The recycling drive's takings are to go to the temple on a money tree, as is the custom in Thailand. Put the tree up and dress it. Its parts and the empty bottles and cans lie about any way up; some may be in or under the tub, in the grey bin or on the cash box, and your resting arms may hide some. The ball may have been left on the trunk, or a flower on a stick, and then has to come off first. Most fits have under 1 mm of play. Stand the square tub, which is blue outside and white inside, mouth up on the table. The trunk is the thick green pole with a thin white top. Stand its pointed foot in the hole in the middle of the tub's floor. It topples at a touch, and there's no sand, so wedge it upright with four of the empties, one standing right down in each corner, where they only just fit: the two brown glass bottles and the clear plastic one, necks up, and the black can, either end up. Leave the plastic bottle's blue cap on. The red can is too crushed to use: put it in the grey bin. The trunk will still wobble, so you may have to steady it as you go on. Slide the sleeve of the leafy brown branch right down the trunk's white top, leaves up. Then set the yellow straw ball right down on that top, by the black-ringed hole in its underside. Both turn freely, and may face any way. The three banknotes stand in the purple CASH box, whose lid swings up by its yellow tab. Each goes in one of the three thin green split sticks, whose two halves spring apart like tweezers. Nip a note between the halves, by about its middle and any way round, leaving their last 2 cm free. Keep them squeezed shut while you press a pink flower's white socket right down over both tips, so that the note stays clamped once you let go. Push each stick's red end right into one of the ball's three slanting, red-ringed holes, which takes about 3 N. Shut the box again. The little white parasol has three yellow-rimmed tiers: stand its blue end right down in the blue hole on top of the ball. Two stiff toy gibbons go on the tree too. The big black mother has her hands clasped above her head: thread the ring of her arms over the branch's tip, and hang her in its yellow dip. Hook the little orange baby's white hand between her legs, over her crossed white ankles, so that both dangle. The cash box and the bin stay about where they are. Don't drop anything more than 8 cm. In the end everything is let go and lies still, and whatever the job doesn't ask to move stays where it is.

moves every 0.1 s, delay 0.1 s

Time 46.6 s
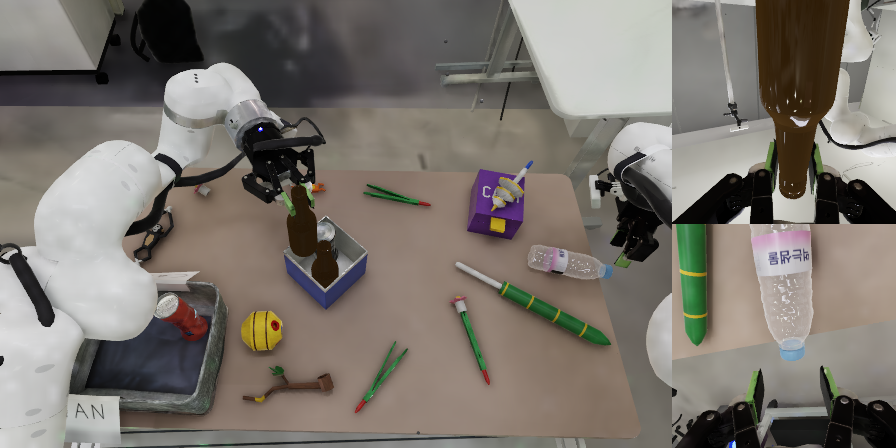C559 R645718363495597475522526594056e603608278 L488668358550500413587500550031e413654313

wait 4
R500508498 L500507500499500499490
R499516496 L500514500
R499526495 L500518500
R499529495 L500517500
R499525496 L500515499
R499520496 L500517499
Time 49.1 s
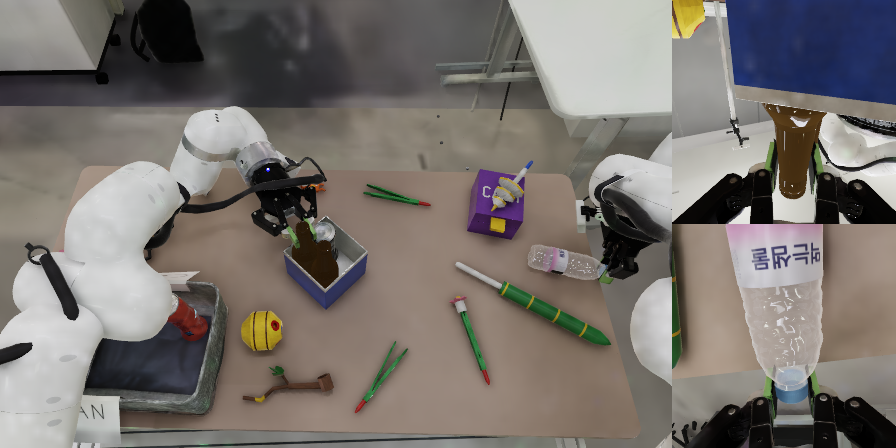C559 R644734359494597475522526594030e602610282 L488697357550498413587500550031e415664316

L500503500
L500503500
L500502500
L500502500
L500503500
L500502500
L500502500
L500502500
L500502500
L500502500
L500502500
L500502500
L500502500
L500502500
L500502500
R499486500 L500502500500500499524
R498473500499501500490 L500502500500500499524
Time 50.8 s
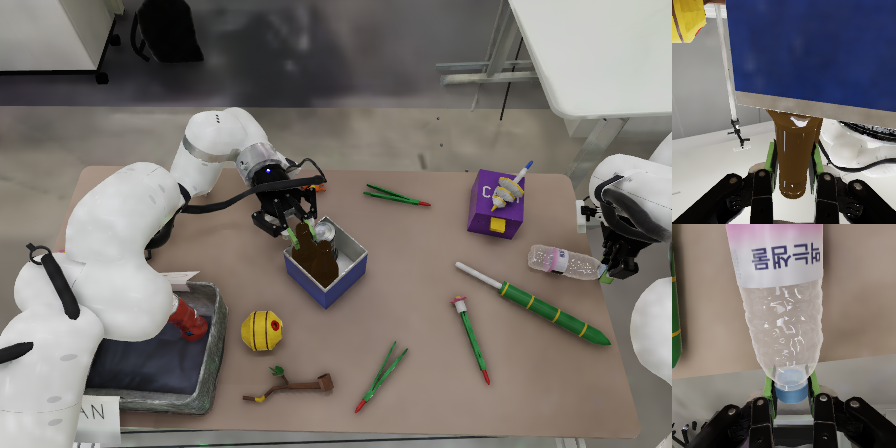C559 R644733359494597475522526594030e602610281 L488697357550498413587500550031e415665316

R492462500497505500490 L501502500500500500524
R487463500495507501490 L500497500499500500517
R487472500495506500490 L500494500500500500508
R484473501494507500490 L499497500
R481472500493509500490
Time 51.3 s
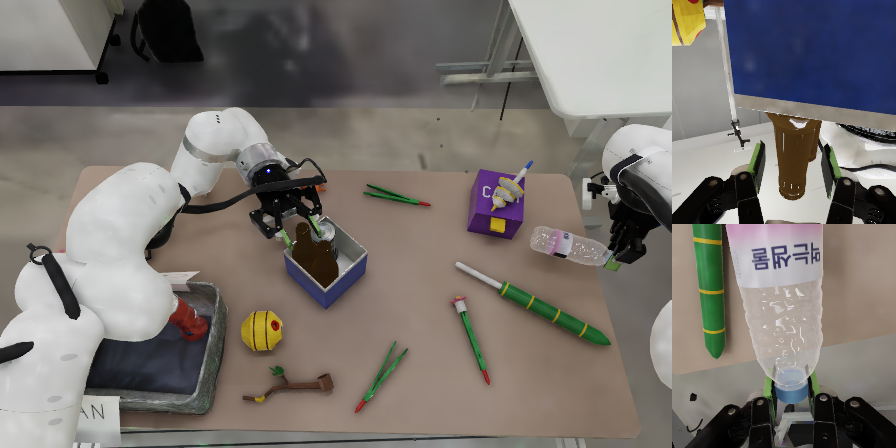C559 R639717359491594468531533589030e603608277 L488698357550499413587499550055e415664316

R478469501493510501490
R471466501491512500490 L500487500
R465464500488514500490 L500474500
R459464502487514499490 L500461500
R458466503487514499490 L500458500
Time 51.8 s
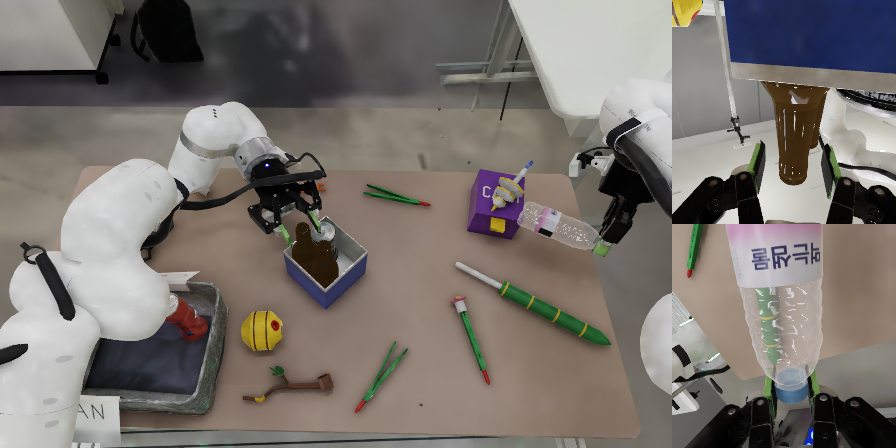C559 R622699359482587455550548572030e601609279 L488688357550499413587499550055e414661315

R463474502489512499490 L497475499502499499500
R467477502491510499490 L493492498505498499500
R471481501491509498490 L491502497506498499500
R469482501491509498490 L488498496509498498500
R468483502491509498490 L486495495511498498500
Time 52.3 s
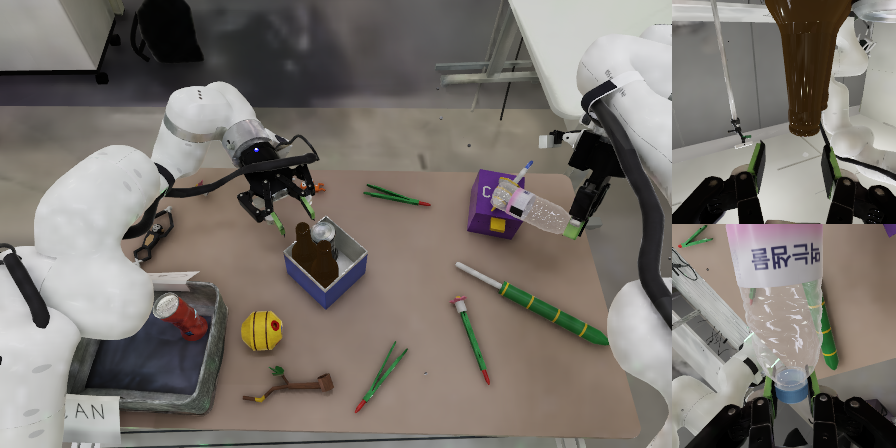C559 R605688358475579443564557551030e597612286 L485681357552505415585492552055e411650311

R467484502491508499490 L483495494512498499500
R467484501491508498490 L483495494512498498500
R467485502490508497490 L485497495512498498500
R466486501490508498490 L485498495512498498500
R466487502490508498490 L484497494512498498500
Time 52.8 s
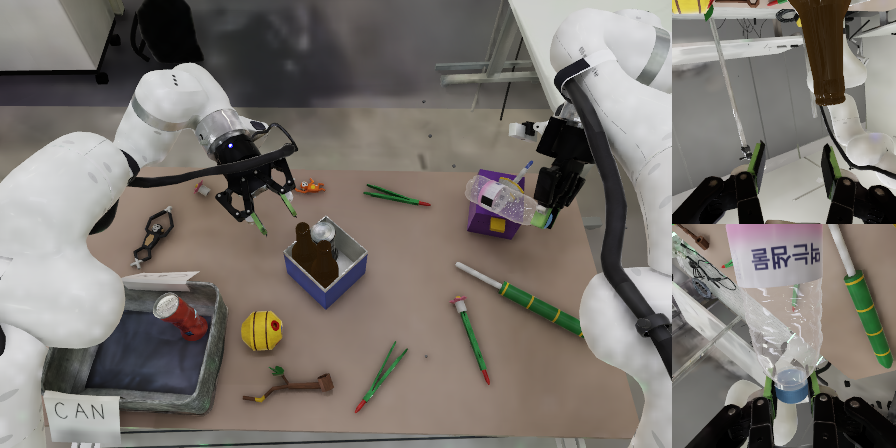C559 R588681358470569434573561531030e593616291 L476678355556522420583478552055e408635303

R466488502490508497490 L484496494512499498500
R466488502491507497490 L485496494512499499500
R465489502490507497490 L485496495513500499500
R465490501489508497490 L484497495513500499500
R467490502490507497490 L483497495512500499500
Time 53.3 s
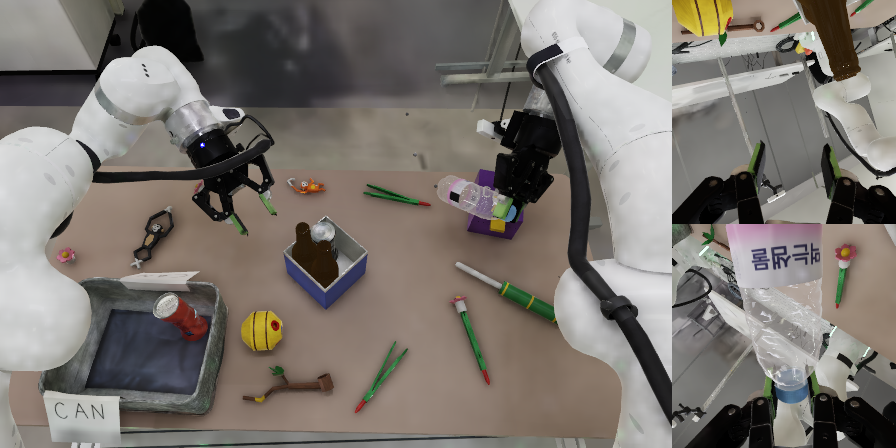C559 R570676358464558427579560508030e589621297 L468675353557538427581465546055e406623293

R466491502490506496490 L483497495512500499500
R465490501489506496490 L483496495513500499500
R466492502490506497490 L485496495512500499500
R467494502489506496490 L484496494512501500500
R466492501488506495490 L483497495513501500500
